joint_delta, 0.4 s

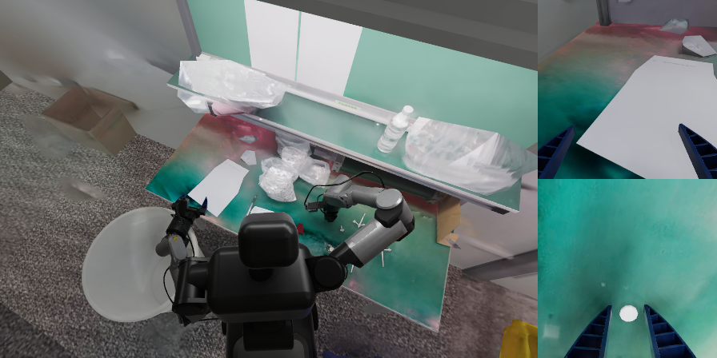R joints 71 -135 -54 -115 84 -50 50, 314 -325 13, 0 0 -100, 100 -8 0, 31. L joints 9 11 27 -119 -116 -50 -42, 432 318 69, 92 -25 -29, -26 -97 0, 102. Camera -128 -29 1233, 48 -2 -88, -6 -100 -2

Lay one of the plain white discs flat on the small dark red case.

R500500500500500500501479
